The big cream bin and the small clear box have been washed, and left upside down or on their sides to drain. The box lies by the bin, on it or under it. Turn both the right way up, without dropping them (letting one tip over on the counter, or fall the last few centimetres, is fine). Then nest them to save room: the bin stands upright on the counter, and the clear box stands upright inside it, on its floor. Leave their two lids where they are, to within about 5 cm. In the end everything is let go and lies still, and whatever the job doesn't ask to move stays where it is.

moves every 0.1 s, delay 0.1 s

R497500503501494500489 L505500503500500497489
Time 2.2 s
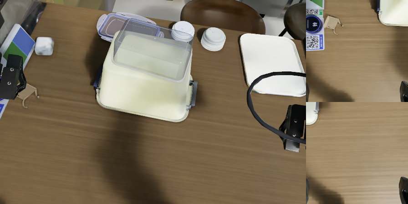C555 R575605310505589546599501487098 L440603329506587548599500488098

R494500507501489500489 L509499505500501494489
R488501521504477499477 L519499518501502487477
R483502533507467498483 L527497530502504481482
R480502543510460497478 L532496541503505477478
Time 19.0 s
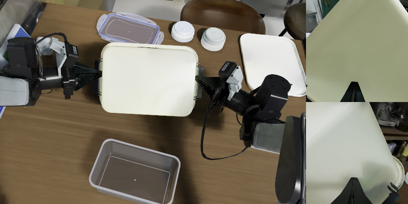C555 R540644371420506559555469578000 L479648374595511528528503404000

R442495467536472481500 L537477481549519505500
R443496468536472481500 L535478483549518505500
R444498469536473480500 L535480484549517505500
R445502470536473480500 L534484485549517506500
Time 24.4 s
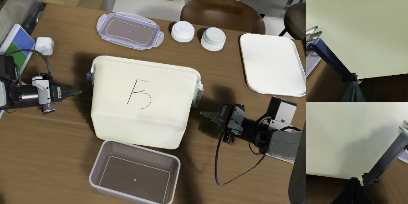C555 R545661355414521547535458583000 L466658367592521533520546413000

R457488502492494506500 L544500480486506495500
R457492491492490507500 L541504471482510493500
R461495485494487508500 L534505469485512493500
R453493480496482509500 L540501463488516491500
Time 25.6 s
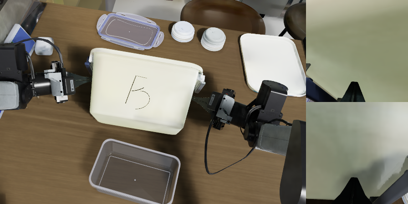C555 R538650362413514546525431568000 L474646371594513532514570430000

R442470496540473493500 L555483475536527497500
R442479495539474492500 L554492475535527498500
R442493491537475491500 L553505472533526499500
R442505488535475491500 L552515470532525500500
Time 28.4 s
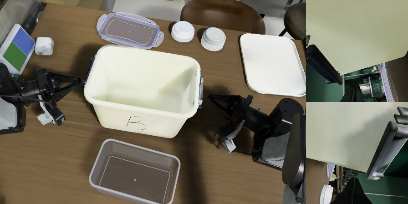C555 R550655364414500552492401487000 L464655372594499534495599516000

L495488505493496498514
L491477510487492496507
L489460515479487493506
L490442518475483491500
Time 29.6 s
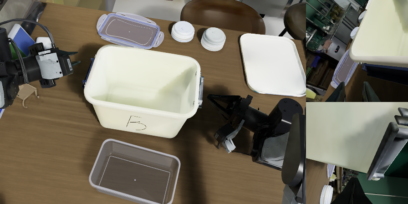C555 R550655364414500551492401487000 L465637376574528561535561429022

L515478475468479493506
L515483470468478495500
L513487463468477497506
L511489459469476499505
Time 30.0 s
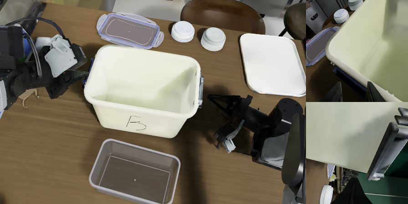C555 R550655364414500551492401487000 L471637364564552557554523419030

L508492454471474501507
L505494451472473503505
L501499445473471506507
L497505442474469509505
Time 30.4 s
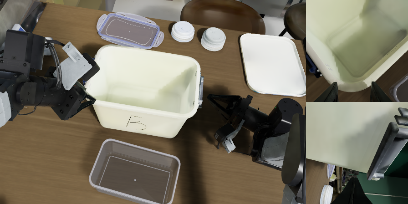C555 R550655364414500551492401487000 L475641344548576544572495431038

L494511441478467513500
L490519440480465516500
L493531451486465516500
L497538464492466516500
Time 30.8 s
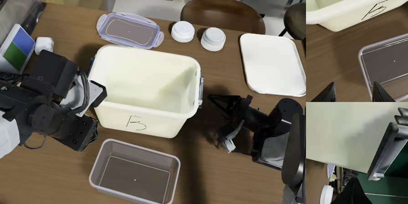C555 R550655364414501551492401487000 L476646323524592532589492456040

L503536478497475511500
L507531488500483507500
L504520495501490504500
L500511496501494503500
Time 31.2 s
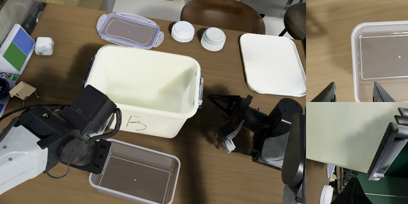C555 R550655364414501551492401487000 L480656317509595531597499474040

L497504497501497502500
L498503497
L499503496
L499503496
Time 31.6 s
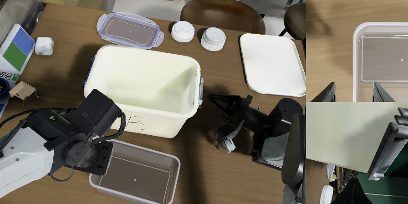C555 R550655364414501551492401487000 L479657318508595532597500477040

L499503497
hold
hold
hold
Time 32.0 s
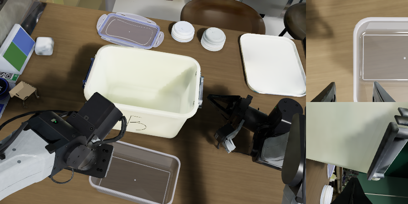C555 R550655364414501551492401487000 L479658317506595531597501477040

hold
L501505501
L501512502
L501520504500501500495
L501526505499501501495
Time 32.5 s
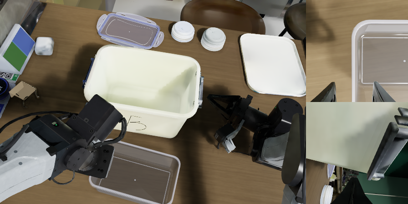C555 R550655364414501551492401487000 L480660318509594534597500477039

L500528505498501502494
L498527504497501502500
L497520503497501502500
L497516502497501502500
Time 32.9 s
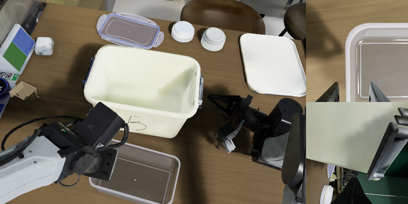C555 R550655364414501551492401487000 L481668320508594534597500476034

L497511502498500501466
L497508501498500501466
L496505500498500501489
L494506500498500503494
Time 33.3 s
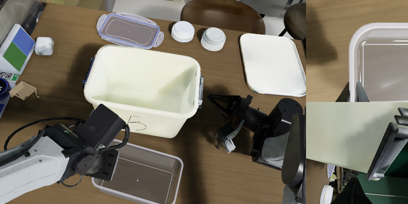C555 R550655364414501551492401487000 L482669320510594534597499475006

L493506500498500503494
L493506500498500503494
L494495500498500502494
L494483500
L496458503499500499494
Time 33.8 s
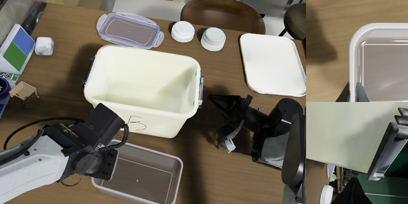C555 R550655364414501551492401487000 L481668319509595531597498476006

L499436507500501495494
L505416515502501487494
L511406521503500481500
L518400530505500479500
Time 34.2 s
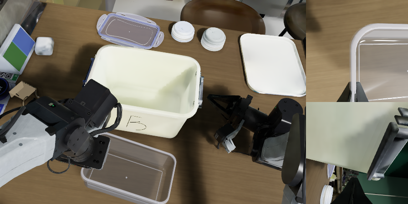C555 R550655364414501551492401487000 L477650321508596525598497479005

L520400533507500481500
L520418548508499486496
L519435560509497489496
L517464572509496491496
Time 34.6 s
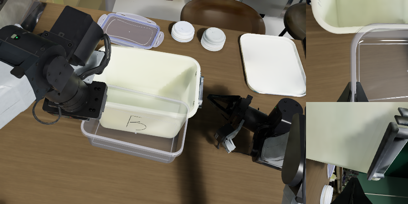C555 R550655364414501551492401487000 L480623336518593533598487482005

L515484577509495492496
L513499573507497493496
L513506568505498494496
L512503553504500494496
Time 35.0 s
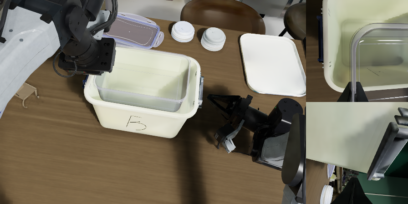C555 R550655364414501551492401487000 L481626361517591539598487487004

L512497542505501494496
L510488525505502494496
L510482514505502493496
L509480507505502493496
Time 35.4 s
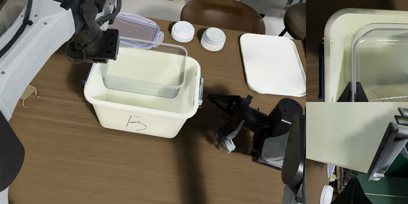C555 R550655364414501551492401487000 L482631370516591539598487488004

L509481505504502493496
L508482505504501494496
L508482505504501494496
L506486504503501495496
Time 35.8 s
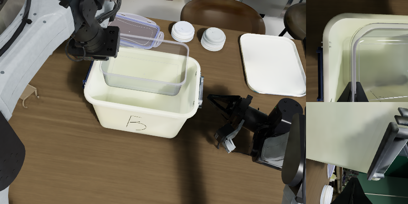C555 R550655364414501551492401487000 L483628371519589541598485486004

L504492502502500496496
L502495501
L501497500
L500498499
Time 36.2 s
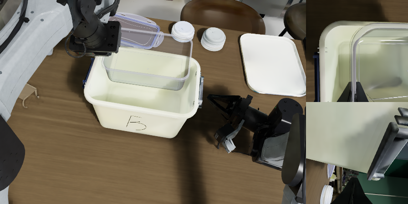C555 R550655364414501551492401487000 L484626372522588542597483485004

L500498499
L499498499
L499498499
L499498499
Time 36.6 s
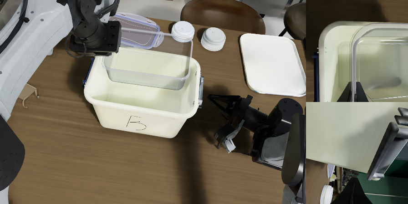C555 R550655364414501551492401487000 L484626372522588542597482486004

L499498499
L499498499
L499498499
L499498499
L499498499
L499508499500500502496
L499518499499500503496
L499537497496499510496
L500551496493499516496
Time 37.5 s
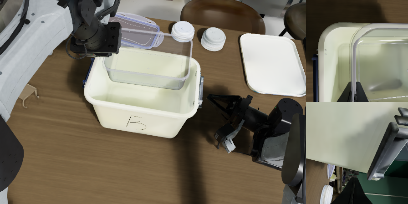C555 R550655364414501551492401487000 L484630372521588542598483486004

L503559497493499521496
L510568499491500523496
L509572498491499521496
L506567498493499517496
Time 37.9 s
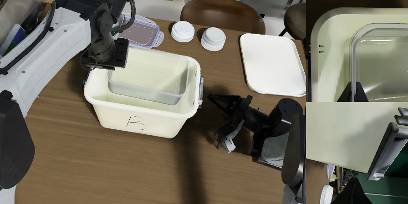C555 R550655364414501551492401487000 L486644372506593537599499487004

L501553497496499512496
L499544497496499508496
L499539495496500507496
L500536494495500506496
